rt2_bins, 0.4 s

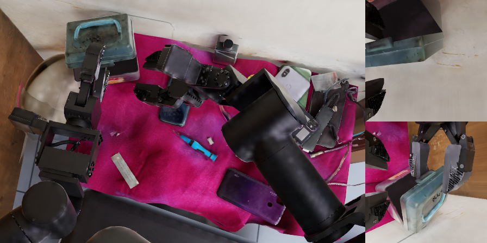R 403 163 126, 2 77 -64, 100 -2 0, 36. L 415 255 150, 95 10 -28, 28 3 96, 62. Camera 200 9 1060, 14 5 -99, 32 -95 0

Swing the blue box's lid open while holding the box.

0 129 132 128 128 127 131 147 132 130 132 127 133 128 64
